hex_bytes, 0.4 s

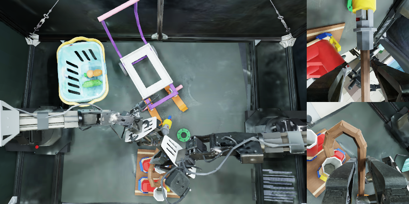R -5 638 -104, -72 61 -33, -64 -39 67, 14. L 10 718 -38, 69 62 -37, 72 -60 35, 36. Camera 866, -1 99 15, 100 1 0

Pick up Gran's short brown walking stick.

800800800800800800FFF7FA80A806800800800617
